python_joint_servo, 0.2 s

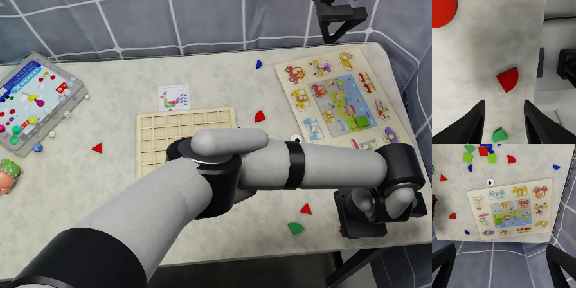R joints -92 46 -73 -91 10 38 -84, 482 -176 333, -1 -1 -100, 100 -3 -1, 89. L joints -49 -30 -93 -66 58 78 3, 232 -223 42, 0 1 -100, -100 7 0, 38. Camera 19 56 837, 46 -6 -89, -13 -99 0
right.servo_j([-1.603, 0.795, -1.271, -1.587, 0.168, 0.671, -1.473])
right.gripper.move(0.089)
left.servo_j([-0.847, -0.520, -1.623, -1.158, 1.009, 1.359, 0.049])
left.gripper.move(0.038)

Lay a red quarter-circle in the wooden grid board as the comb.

right.servo_j([-1.606, 0.799, -1.277, -1.591, 0.175, 0.665, -1.461])
left.servo_j([-0.851, -0.554, -1.652, -1.113, 1.019, 1.319, 0.032])
